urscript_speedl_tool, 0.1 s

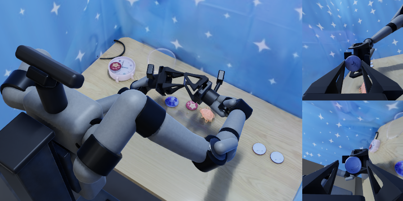R 133 986 884, -74 -14 65, 7 95 29, 74. L 117 990 887, 86 -41 -30, -17 33 -93, 43. Camera 1177, 0 78 62, 100 0 0

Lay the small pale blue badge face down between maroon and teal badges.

speedl(in_tool([0.004, 0.001, 0.006, 0.00, 0.00, 0.00]), a=5) # right
rq_move(45) # right
speedl(in_tool([0.000, 0.000, 0.000, 0.00, 0.00, 0.00]), a=5) # left
rq_move(255) # left
